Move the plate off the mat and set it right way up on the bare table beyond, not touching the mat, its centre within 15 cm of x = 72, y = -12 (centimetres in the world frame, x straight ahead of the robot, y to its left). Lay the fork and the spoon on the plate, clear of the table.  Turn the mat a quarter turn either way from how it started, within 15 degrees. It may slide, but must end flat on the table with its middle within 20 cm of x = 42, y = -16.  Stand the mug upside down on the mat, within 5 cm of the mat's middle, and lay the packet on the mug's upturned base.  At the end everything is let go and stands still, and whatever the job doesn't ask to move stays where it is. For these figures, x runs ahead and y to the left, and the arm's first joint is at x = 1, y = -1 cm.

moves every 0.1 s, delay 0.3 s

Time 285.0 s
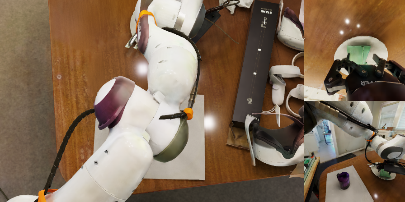C572 R518843423487599508434497425087e496729313

R502515514503499500500
R502513513503499500500
R502511513503499500500
R502509512503499499500
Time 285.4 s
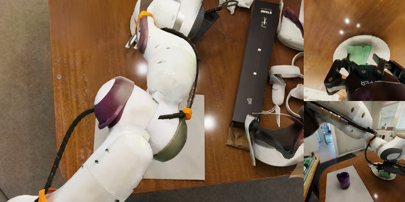C572 R517845424486599508434497425087e496731314

R502508512503499499500
R502507512503498499500
R502507511503499500500
R503506510
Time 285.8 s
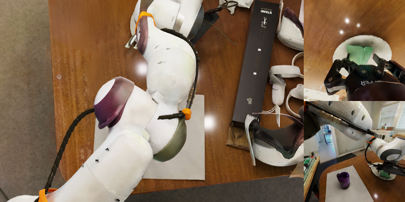C572 R517846424486599509433497425087e495732314

R504504508
R504501506
R503499504
R501498502
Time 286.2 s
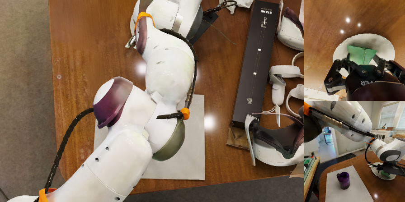C572 R517848426487599510434499425087e495734315

R499497501
R499498499
R498498498
R499499498
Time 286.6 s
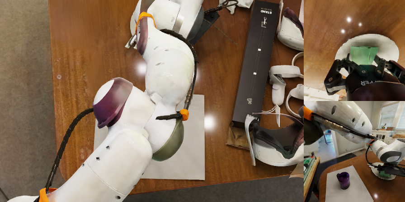C572 R518849427487598512434500425087e494736315

R499499498
R499499498
R499499498
R499499498
R499499498
R499499498
R499499498
R499499498
R499499498
R499499498
R499499498499499500460
R499499498499499500460
R499499498499499500460
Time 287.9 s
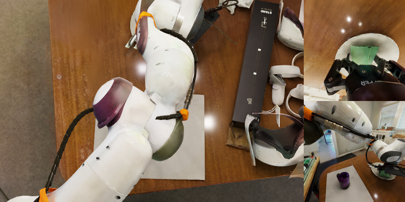C572 R518848427487598512434500425087e494736315

R499500498499500500460
R499501498500500500460
R500500499500500500460
R500500499500500500460
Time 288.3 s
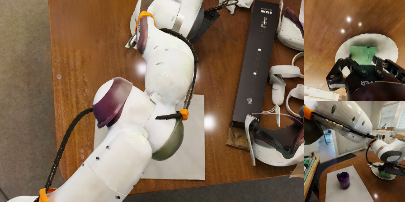C572 R518848427486598511434500425074e494736315

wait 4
R501491500
R502481500
R502468500
R501458499
R499459498
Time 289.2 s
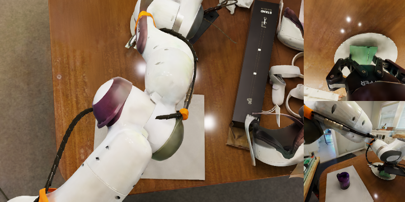C572 R517848427486598511435499424074e494735315

R497463497
R496477497
R495488497
R495496498
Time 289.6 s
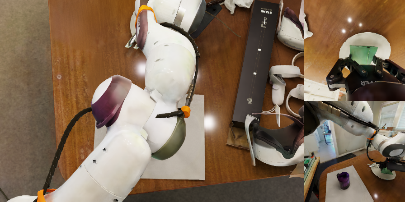C572 R519838428488599511435501424074e495729314

R495499499
R496498501
R497497502
R498497502
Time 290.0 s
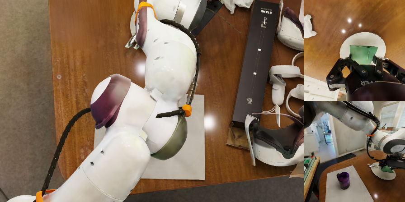C572 R519834426488599510436500423074e495725313

R499498502
hold
hold
hold
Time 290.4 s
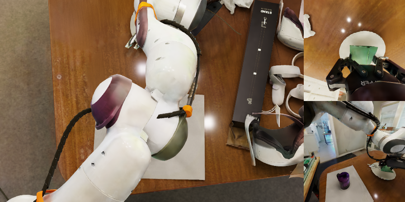C572 R518833427486598511435499424074e495724313

hold
R498495485
R495489470
R490479445
R488469427
R484464410
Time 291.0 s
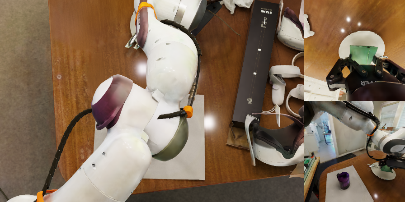C572 R517833426486598511434499425074e496724312

R481461399500500497490
R476467391500500497490
R472474387
R473481387
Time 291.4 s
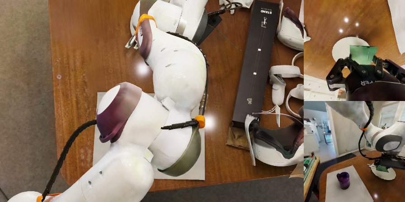C572 R515827413484598512434498425074e500708302

R477485390501499497490e455431445
R480487394501499496490e448439450
R483488397502499495490
R486488406502499494490
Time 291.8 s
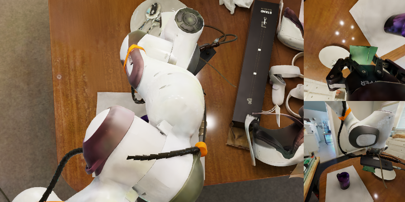C572 R507819379483598510434496425074e497684282

R490489413502498494490
R497498433502498493490
R503507452502498492490
R506512477502498493490
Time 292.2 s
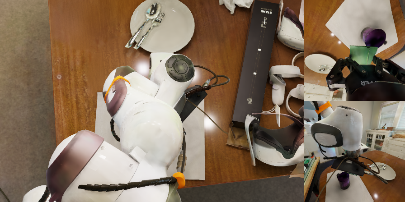C572 R500818353481598510433494426074e488671269

R507511496504498495490
R510508508504497495490
R510507514505497496490
R508505517505498497490
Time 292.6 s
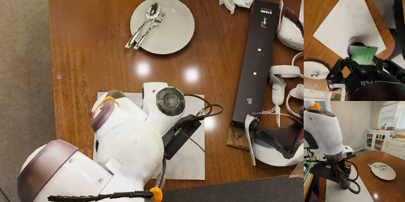C572 R496821332483598508433494426074e479665263

R507503517504499497490
R508500517504499497490
R508498518504499497490
R509497518504499497490
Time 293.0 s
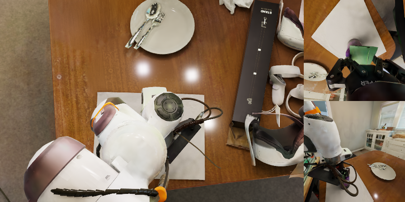C572 R497824330485599508434495425074e480666265

R509497517504500497490
R507497515504500498514
R505498511503500499514
R503499506502500500514
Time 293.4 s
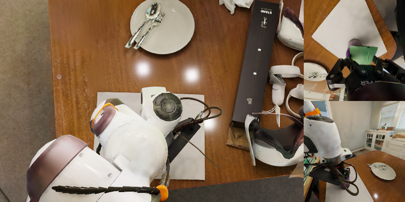C572 R497825330485599508434496425074e481667265

R502500503501500500508
hold
hold
hold
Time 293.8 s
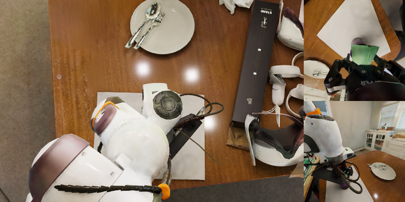C572 R499824334487599511434500425087e482667266

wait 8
R500493498
R501486497
R503475496
R505468491
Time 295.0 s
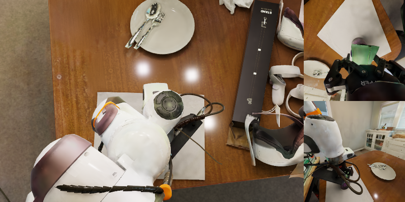C572 R499824334487598512434500425087e482668266

R508464495496499500500
R509464501495498499500
R511465516495498499500
R512464529495498499500
